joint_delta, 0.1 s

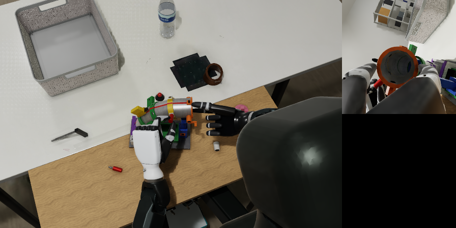R joints -42 -47 49 -23 122 7 -45, 457 -77 174, 68 73 2, 22 -18 -96, 61, tips -19 32 218, -12 106 212, -21 60 145, -42 70 137, -64 81 133. L joints -18 9 -33 -2 41 0 34, 434 1 201, 40 -89 21, 63 44 64, 12, tips 25 101 183, 18 136 181, 26 99 132, 45 106 120, 66 117 112. Camera -4 184 1107, 44 -18 -88, -38 -93 0

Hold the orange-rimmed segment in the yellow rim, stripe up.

R500502501497498500500455i500500500 L498512503482475505464488t500500500
